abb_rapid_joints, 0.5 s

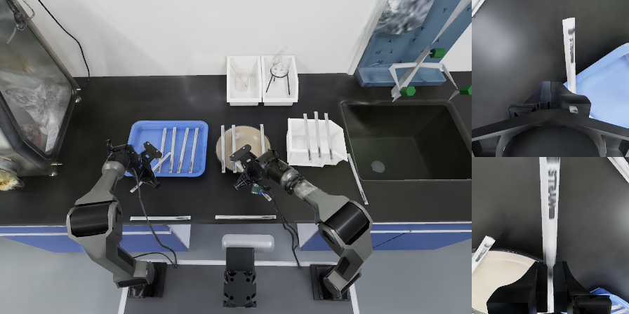R joints 38 104 -76 0 48 -2, 325 -38 108, 26 19 -95, -65 76 -3, 5. L joints 9 100 -63 -6 53 52, 334 329 71, 12 -6 -99, 64 77 3, 0. Camera -82 -7 970, 49 2 -87, 1 -100 -1
T_ROB_R: MoveAbsJ [38.5,104.5,-76.1,0.1,48.2,-1.8], vmax, fine, tool0;
T_ROB_R: g_MoveTo 4.6;
T_ROB_L: MoveAbsJ [8.8,100.5,-63.3,-6.4,52.6,52.0], vmax, fine, tool0;
T_ROB_L: g_MoveTo 0.0;

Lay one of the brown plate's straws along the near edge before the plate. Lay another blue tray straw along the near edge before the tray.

T_ROB_R: MoveAbsJ [39.8,103.4,-69.5,4.5,44.4,-15.5], vmax, fine, tool0;
T_ROB_R: g_MoveTo 0.0;
T_ROB_L: MoveAbsJ [9.4,101.5,-65.5,-5.1,55.5,49.5], vmax, fine, tool0;
T_ROB_L: g_MoveTo 28.0;
